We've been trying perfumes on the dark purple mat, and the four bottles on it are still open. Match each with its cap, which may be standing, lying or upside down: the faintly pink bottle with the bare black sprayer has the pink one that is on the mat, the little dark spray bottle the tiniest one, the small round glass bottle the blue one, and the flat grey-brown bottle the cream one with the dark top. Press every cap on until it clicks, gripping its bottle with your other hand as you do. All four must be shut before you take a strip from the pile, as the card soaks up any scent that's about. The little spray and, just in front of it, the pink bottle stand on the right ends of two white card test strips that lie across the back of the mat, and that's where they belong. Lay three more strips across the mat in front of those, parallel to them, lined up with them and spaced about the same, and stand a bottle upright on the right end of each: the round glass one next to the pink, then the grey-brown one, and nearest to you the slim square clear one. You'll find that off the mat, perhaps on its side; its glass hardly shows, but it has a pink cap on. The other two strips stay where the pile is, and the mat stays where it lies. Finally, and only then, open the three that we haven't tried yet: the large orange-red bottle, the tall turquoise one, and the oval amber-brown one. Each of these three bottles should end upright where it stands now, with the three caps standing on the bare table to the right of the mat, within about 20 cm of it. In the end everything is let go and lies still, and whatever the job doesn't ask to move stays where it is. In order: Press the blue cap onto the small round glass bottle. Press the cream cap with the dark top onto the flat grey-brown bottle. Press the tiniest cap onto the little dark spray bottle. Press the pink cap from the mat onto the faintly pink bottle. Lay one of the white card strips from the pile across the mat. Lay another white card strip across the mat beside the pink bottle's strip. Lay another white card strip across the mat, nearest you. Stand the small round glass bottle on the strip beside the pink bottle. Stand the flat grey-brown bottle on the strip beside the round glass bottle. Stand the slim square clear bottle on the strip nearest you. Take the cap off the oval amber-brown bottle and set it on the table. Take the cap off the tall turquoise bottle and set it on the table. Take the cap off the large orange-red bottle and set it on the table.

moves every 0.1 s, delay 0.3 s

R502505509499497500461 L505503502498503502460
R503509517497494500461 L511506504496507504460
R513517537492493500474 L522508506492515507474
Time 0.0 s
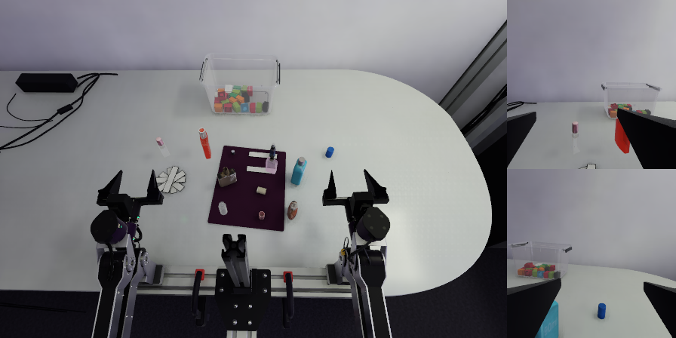C559 R562665347501503600600491500088 L414664347498499600600501502088

R517521554488490500493 L529508507489520509493
R518527572485483500500 L531508507487522510500
R521533589483477499500 L534509507486524510500
R523553596481472500500 L535510508486525510500
R526575602479468500500 L536511508485526510500
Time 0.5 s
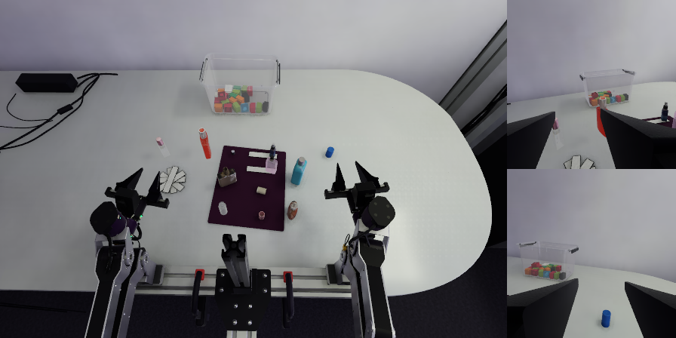C559 R562665354491504600599490509049 L424666349521511597597511478049

R527601600477464500500 L537511505485527509500
R527625596476462501500 L538510501486528507500
R527641590476461502500 L536511495488528503500
R527653583476460503500 L535513491489528500500
R525649572478463504500 L529532487491525497500
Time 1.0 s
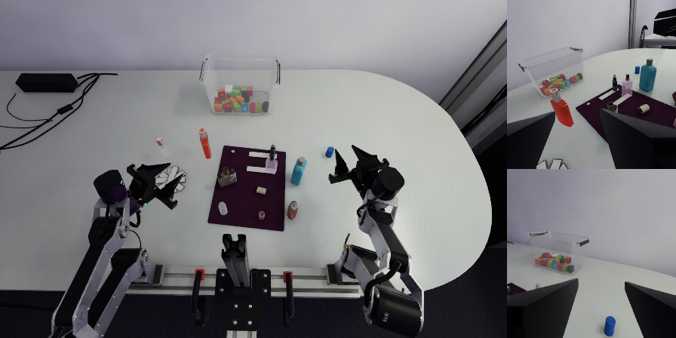C559 R563667369476515596596488526049 L442669351556535575574519436049

R523642561481467505500 L524549485492522495500
R520627548484473505500 L520567480491519495500
R516610535487479506500 L518574477490518495500
R512591523489484506500 L516570477490516495500
R509569513491490506500 L514565478489515495500
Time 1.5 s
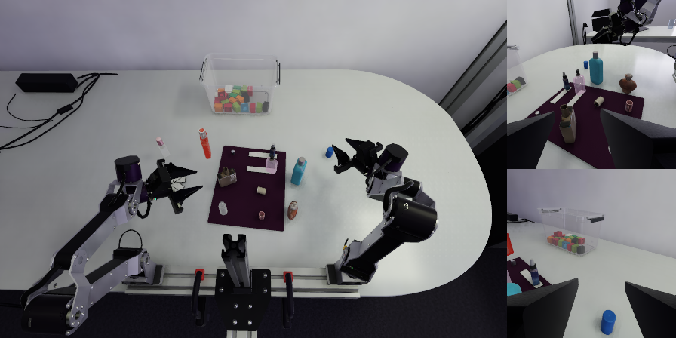C559 R567684385456529585587489549049 L456680347583538541540512409049

R506545505493495505500 L511551481491512497500
R503522500496499503500 L508539484492509498500
R501506500 L504522489494504499500
L502508495497501499500
L501501498
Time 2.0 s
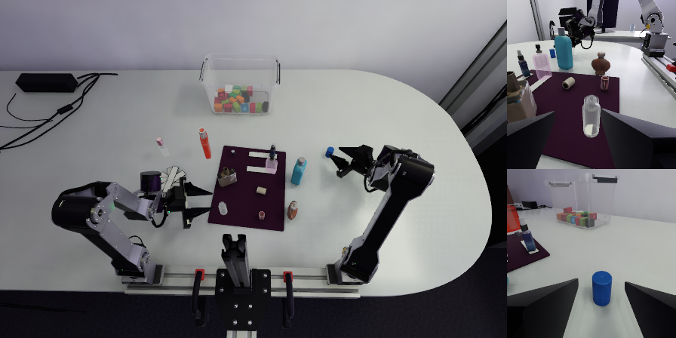C559 R570708393442535573578499563049 L463705340592535519518504402049

L501500498
L500500498
L500500498
hold
hold
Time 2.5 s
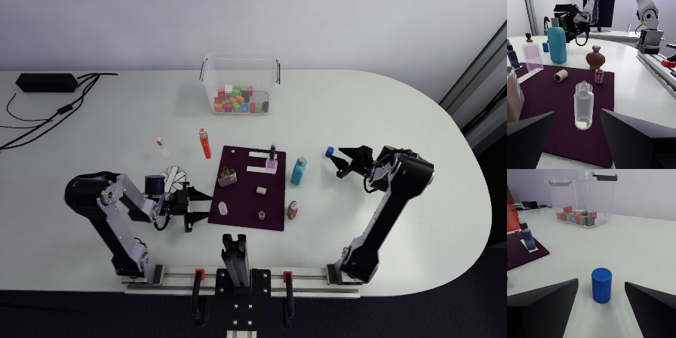C559 R570709393442535573578499563049 L463708339592535516516501401049

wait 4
R497503503 L506503499
R494507507 L512506499
R491512511 L517510498
R488515512 L520512497
R489513509 L517511497
R490511507 L513510496
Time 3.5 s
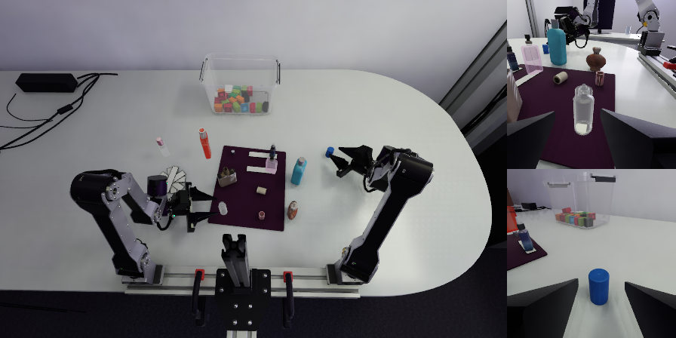C559 R570710394442534574578499562049 L466709339593534516517501401049

R494506504499499500460 L507506498499501501460
R496503502499499500460 L503503499499501501460
R497502501500500500465 L501501501500500500466
R497502500500500499477 L500500502500500500477
R497502499499500499477 L500501501500500500477
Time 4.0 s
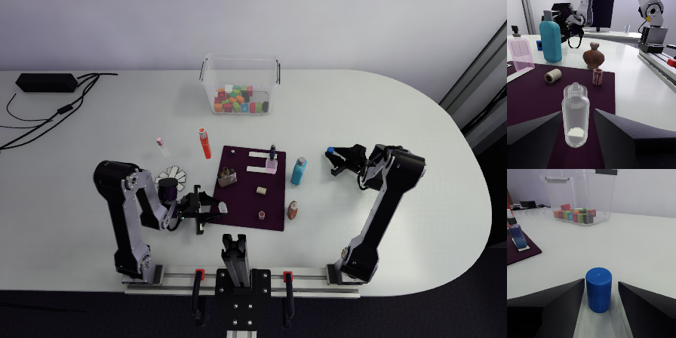C559 R567714398441534573578500563030 L472712338593534515516500401030

R498501500499500499477 L500500502500500500477
R497492499
R496482498500499500490
R488465493501494500490
R480452489502491499490
